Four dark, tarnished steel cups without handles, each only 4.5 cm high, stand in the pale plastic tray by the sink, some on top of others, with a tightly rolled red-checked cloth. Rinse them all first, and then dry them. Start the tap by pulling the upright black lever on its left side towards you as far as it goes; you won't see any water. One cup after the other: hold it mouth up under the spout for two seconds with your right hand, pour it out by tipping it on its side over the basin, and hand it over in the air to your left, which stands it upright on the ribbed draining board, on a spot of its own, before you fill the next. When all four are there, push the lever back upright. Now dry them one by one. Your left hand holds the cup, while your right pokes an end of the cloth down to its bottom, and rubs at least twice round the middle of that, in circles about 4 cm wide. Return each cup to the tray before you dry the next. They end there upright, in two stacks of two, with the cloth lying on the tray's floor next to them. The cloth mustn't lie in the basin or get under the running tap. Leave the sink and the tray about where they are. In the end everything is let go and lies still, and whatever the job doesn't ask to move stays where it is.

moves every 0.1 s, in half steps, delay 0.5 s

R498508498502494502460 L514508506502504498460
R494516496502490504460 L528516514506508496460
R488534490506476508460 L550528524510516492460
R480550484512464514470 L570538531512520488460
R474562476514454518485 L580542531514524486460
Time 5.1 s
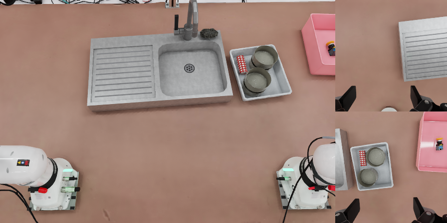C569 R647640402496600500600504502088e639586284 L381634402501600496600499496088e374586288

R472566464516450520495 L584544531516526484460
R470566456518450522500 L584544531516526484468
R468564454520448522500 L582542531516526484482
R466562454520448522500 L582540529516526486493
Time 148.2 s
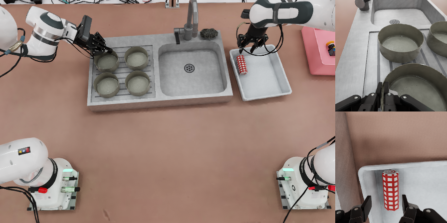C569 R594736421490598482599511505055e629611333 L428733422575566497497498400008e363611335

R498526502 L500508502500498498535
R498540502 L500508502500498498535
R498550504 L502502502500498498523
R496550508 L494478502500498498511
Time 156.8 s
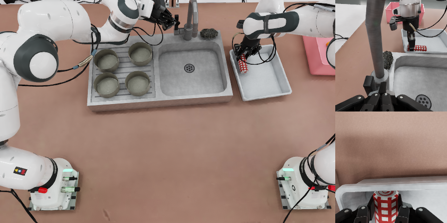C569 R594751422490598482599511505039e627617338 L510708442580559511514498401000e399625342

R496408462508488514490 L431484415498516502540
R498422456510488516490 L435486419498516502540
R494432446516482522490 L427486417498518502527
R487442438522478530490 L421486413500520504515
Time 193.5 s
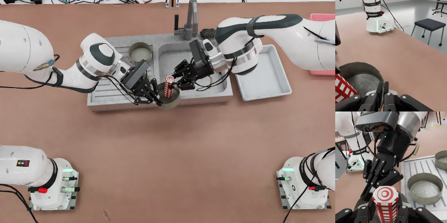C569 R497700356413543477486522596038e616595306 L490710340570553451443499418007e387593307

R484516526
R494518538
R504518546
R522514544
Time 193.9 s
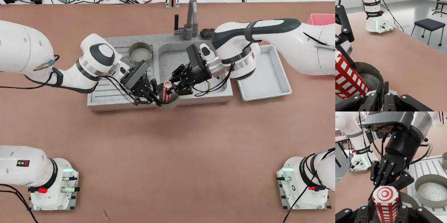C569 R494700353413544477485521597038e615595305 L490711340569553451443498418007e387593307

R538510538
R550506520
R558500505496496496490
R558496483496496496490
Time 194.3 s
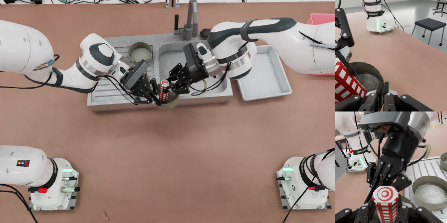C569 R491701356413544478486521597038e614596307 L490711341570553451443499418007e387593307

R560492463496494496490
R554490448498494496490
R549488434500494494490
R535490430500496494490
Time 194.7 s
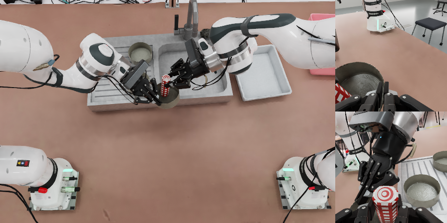C569 R494702362413544479487521597038e614597309 L489711341570553452443499418007e387593307

R521490428 L498500504
R505496440 L498500504
R494500454 L498500504
R486506474 L498500504
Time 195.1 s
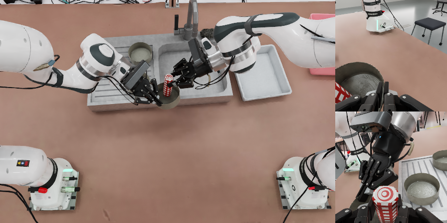C569 R497701360413543478486522597038e615596308 L490711340569553451443499418007e387593307

R482508490 L498500504
R484512510 L500500506
R484514526 L500498504
R494516540
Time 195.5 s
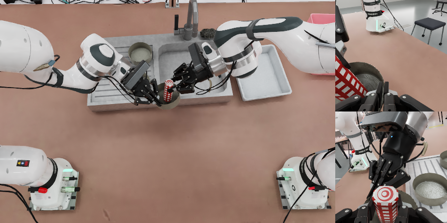C569 R495700354413544477486522596038e615595305 L490711340569553451443499418007e387593307

R504516546
R522514544
R536510538
R550506522498496496490
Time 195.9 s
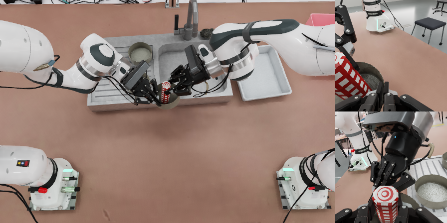C569 R493700353413545478486521597038e614595306 L490711341569553452443499418007e387593307

R558500505496494496490
R558496483496494496490
R560492465496494496490
R546484462498494496490
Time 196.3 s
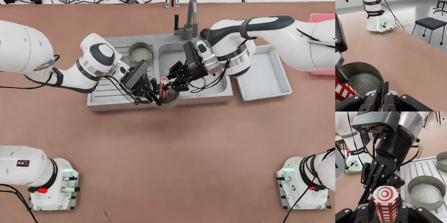C569 R492701360413544479487521597038e614597309 L490711341570553452443499418007e387593307

R534474462500494494490
R520446468500496494490
R508416476500496494490
R514392486498496494490
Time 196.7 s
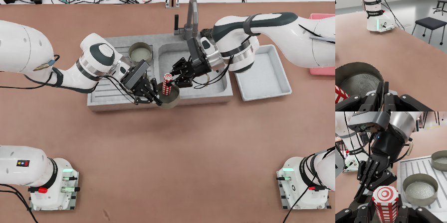C569 R496701362412543479487522597038e615597309 L490711341570553452443499418007e387593307

R522378496500496494490
R528394498500496496490
R534418500498496496490
R536454496498496494490
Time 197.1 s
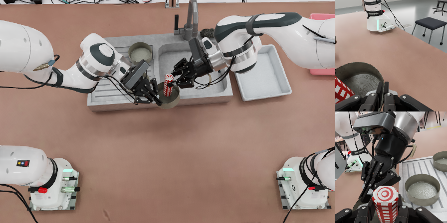C569 R496698361412543478487522597038e616595306 L490711341570553452443499418007e387593307

R534480494496496494490
R530492492496496494490
R528496490496496494490
R528496490496496494490
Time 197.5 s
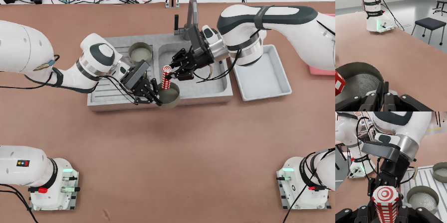C569 R495682361412543479486520597038e618592300 L490711341570553451443499418007e387593307

R528496490496496494490
R528496490498496494490
R528496490498496494490
R528496490498496494490
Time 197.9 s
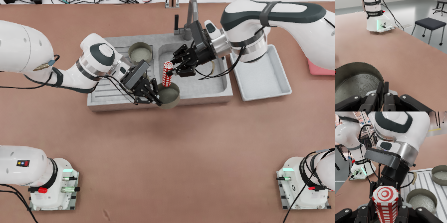C569 R496680362412543479487521597038e619591298 L490711341570553451443499418007e387593307

R528496490498496494490
R528496490498496494490
R526494490
R520492492
R514494492
R510498490
R508500490
R508502492
R508502492
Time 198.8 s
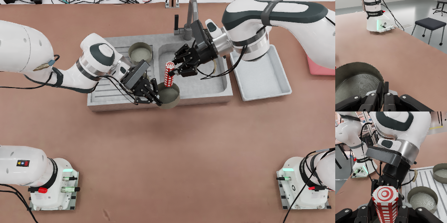C569 R498680362413544477485522597038e620591298 L490711341570553451443499418007e387593307

R506500492
R506500492
R506500494
R506500492
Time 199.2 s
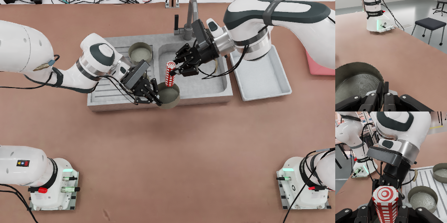C569 R498680362414545477485522596038e621591297 L490711341570553451443499418007e387593307

R506500494
R506500492
R506500492
R520500492496502494490
R534500492494506490490
R562500489490512482490
R586498487486518476490
R602498485484522470490
R610496481484524468490
R612496479484524468490
R610496479484524468490
R608498481482524470490
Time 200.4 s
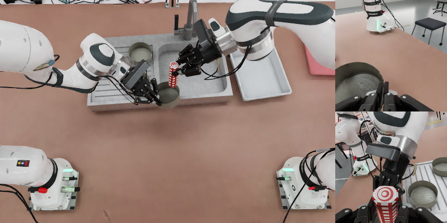C569 R504680362416549478491528596038e622590293 L490711341570553451443499418007e387593307

R608500485482524470490
R606506493482524470490
R604508499482524468490
R600514507482524468490
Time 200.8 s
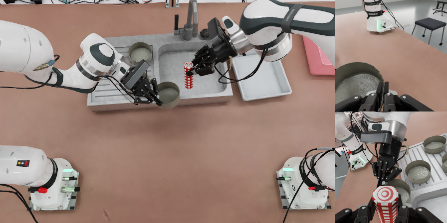C569 R519680361423561482508537593038e627587283 L490711341570553451443499418007e387593307

R596516513482524470490
R590522521482524470490 L516502504500498502493
R586526527482522470490 L532504510502496502493
R582528531482522470490 L560506517504494504493
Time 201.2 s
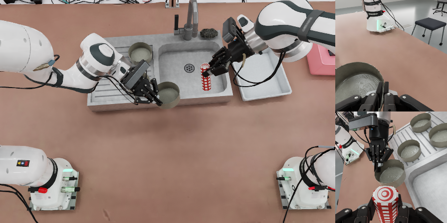C569 R534682360432572484525543587038e630586275 L490711341570553451443499418007e387593307

R578528537482522472490 L584508523508492506493
R572528543482522472490 L602512527508490508493
R568530549482522474490 L614518529506490506493
R564532555480520474490 L616524533504490506493
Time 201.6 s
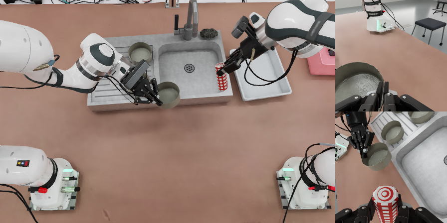C569 R549686363443581485543545578038e631586272 L490710341570553452444498417007e387593307

R561536561478520474490 L614530535502490504493
R555540568478520474490 L612534539502492506493
R551542574478520474490 L612538539504492506493
R545544580478520474490 L612538541506492508493
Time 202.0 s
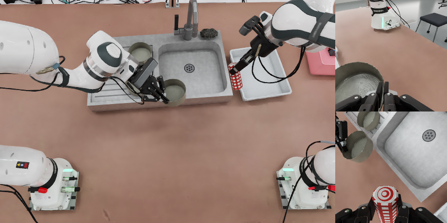C569 R563690367456588484560543568038e631586274 L500709343569559457447500415007e390593307

R541544584478520476490 L612538541506492508493
R535546588478520476490 L610540541506492508493
R531548592478518476490 L610540543506492508493
R527550596478518476490 L610542543506492508493
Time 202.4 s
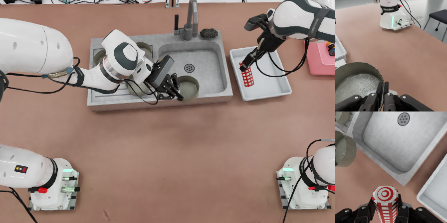C569 R575695374468593480574537555038e631586282 L515709346569562462452501413007e395597312

R523550598478518476490 L610544545506492508493
R519552602480518478490 L604544543506492508493
R517554602480518478490 L596546541506492506493
R513556602480518476490 L582546537506494506493
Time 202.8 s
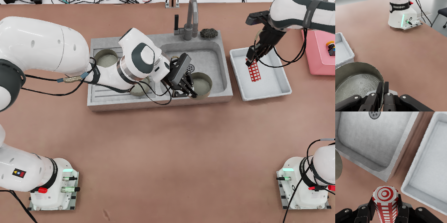C569 R584701383480595474585530543038e631589295 L529709349568566467455502411007e402602316

R513558600480518476490 L572546533506494504493
R509558602480516474490 L560546531506496504493
R509560602482516474490 L554544530506496504493
R507566598482516476490 L550544528506496504493
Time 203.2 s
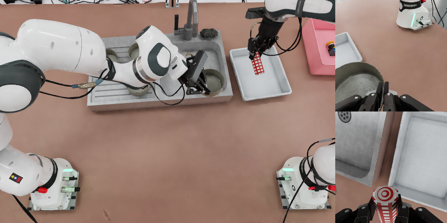C569 R592707394489594467593521530038e631595311 L542709353567569471459502409007e409607319

R505574596484516476490 L548544526506496504493
R499590578486510482490 L538544522506496504493
R491604562490506486490 L528544520506498504493
R480614540494502492490 L520544518506498504493
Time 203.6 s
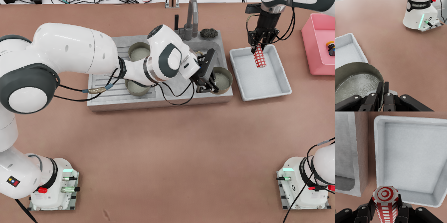C569 R598712406498591459598510518038e630606327 L549710355566570474461503408007e414611320

R474616524 L516544518
R472614514 L514544516
R472606512 L514544514
R474582512 L514544514
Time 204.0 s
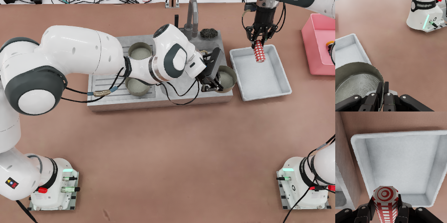C569 R601723417504587452600500509038e627621340 L553710356566571475462503408007e417613320

R476570510 L514544514
R478564512 L514544514
R478562512 L514540512
R478562512 L512532508
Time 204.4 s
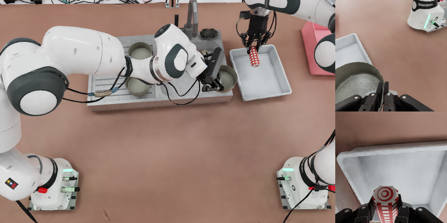C569 R601736417505586450600499508038e626629345 L553710357566571476462503408007e418614320

R478554510 L508518506
R478550510 L504504502
R478546512 L498494500
R478546512 L496490498
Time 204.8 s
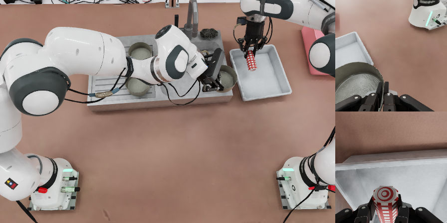C569 R600743417505586450600499508038e625632347 L554713358565572477462505408007e419615321

R478542512 L494490498
R478544512 L494490496
R478544510 L492492496
R476546510 L492492496
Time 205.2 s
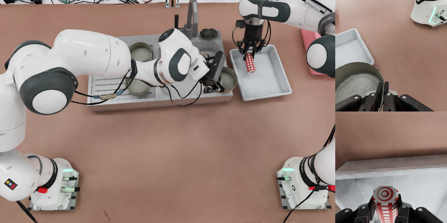C569 R600747417505586450600498508038e624634348 L556717359565572477463505407007e421618322

R476540510 L492492496
R476536510e494532512 L492492496
R478530510e494528510 L492492496
R478528510 L492492496
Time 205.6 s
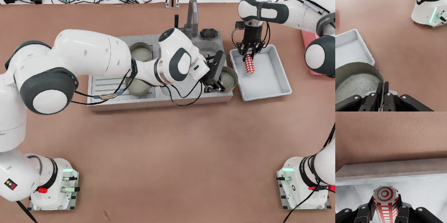C569 R601750417506586450600498508038e624635349 L556716359565572478463505407007e421618322

R476526510 L492492496
R476526510 L492492496
R476526510 L492492496
R476526508 L492492496
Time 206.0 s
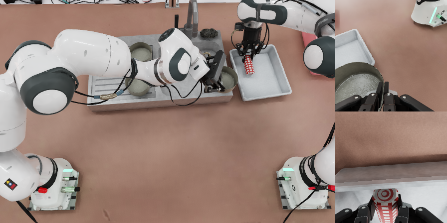C569 R601752417506586450600498508038e624636349 L556716359565572478463505407007e421618322

R476526508 L492494494
R476528508 L492496494
R476528508 L490500494
R476528508 L490502494
R476528508 L492504494
R476526508 L492504494
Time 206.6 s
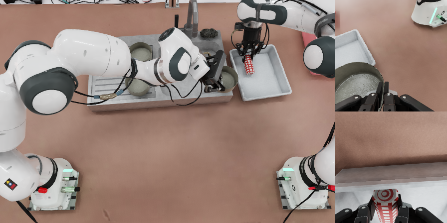C569 R601751417506586450600498508038e624636349 L556715359566572478463505407007e421618322

R480524508 L492504494
R486518506 L492504494
R492510506 L492504494
R494506504 L492502496
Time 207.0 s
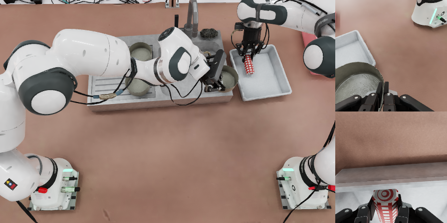C569 R600752418506587450600498508038e624637349 L556715359565572478463505407007e421618322

R494504504 L494500498
R496504502 L496498500
R496506502
R496506502
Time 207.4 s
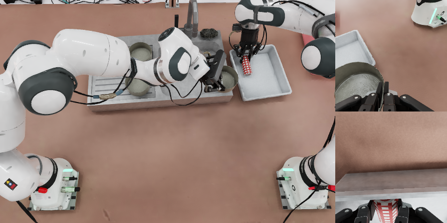C569 R598754418506587451600499509038e623639350 L556716359565573478463505407007e421618321

R496506502
R496506500
R496506500
R496504500
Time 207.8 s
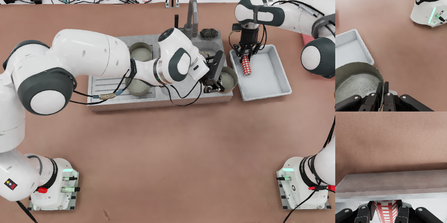C569 R598754418506587451600499509038e623639350 L556716359565573478463505407007e420617321

R496504500
R496504500
R496504500
R496504500
R496504500
R498504500
R498504500
R498504502
R498504502
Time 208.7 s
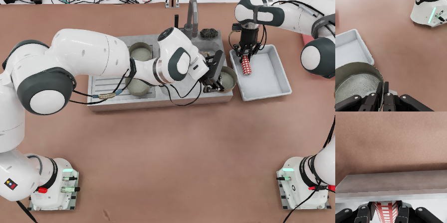C569 R598754418506587451600499509038e623639350 L555716359565573477462505407007e420617321

R498504502500500500514
R498504500500500500509
R500504500500500500509
R500504500
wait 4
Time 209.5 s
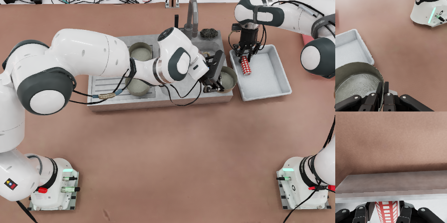C569 R598754418506587451600499509049e623639350 L555716359565573477462505407007e420617321

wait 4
R500484500
R502466500
R504434498
R506404492
R508378486
R508366482
R504364472504494504500
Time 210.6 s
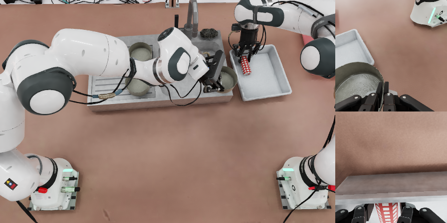C569 R598754419505587451600499509047e623639350 L555715359565573477462505407007e420617321

R498368462508490510500
R488394444516480518500
R481418428522470524500
R479440418528466528500
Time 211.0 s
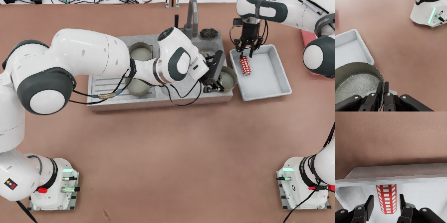C569 R598742420506587452600499510047e624634348 L555715359565573477462505407007e420617321

R479450406530464528500
R481454400530464530500
R481452400530466530500
R483452402532466530500
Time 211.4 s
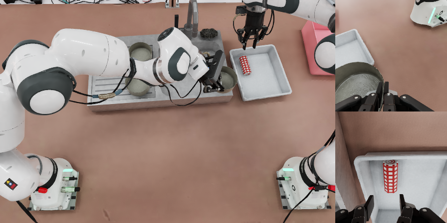C569 R595727421504592460598503517047e625622340 L555715359565573477462505407007e420617321

R485452406532466530500
R487454408534466530500
R489454408534468530500
R491456412534468528500
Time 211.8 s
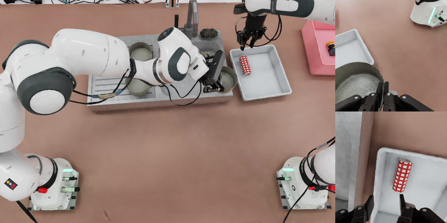C569 R589721414498597476592511537047e627606327 L555715359565573477462505407007e420617321

R493456414534468526500
R493456416536468526500
R493456420536468526500
R495456422538468526500
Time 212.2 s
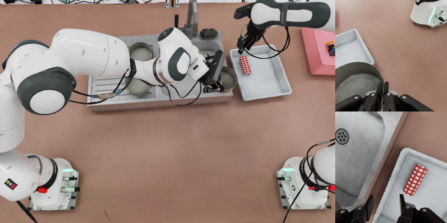C569 R582715406486599491582516555047e629596312 L555715359565573477462505407007e420617321

R495456424538470524500
R493456424538470524500
R491456424538470524500
R487460428538470524500
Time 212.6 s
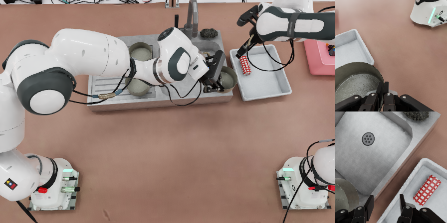C569 R576709398471596504568517571047e630589297 L555715359565573477462505407007e420617321

R487466432538472524500
R486498450530480518500
R484528466522488512500
R486550482512496506500
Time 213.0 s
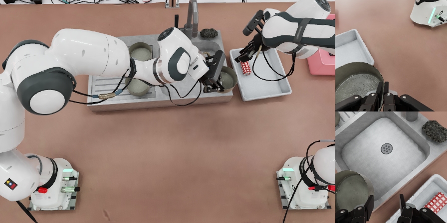C569 R571703389455588515550511586047e630587283 L555715359565573477462505407007e420617321

R488558494506500502500
R494550502
R496548508
R494538512
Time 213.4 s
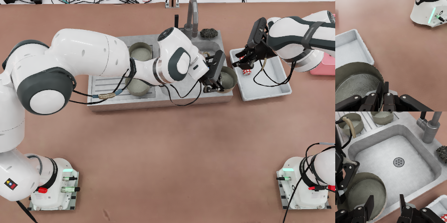C569 R566702384445581521539503592047e630586278 L555715359565573477462505407007e420617321

R494528512
R496524510
R496522510
R496520508
